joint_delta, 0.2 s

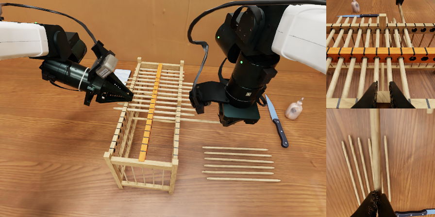R joints 17 95 84 -76 3 -72, 298 -169 176, 7 -2 -100, 100 -3 8, 5. L joints -3 110 83 -62 66 89, 351 80 187, -4 -91 -41, -100 4 0, 12. Camera 23 -31 523, 66 3 -75, 7 -100 2

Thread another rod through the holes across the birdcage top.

R503521517493495502495 L499513506492496505488
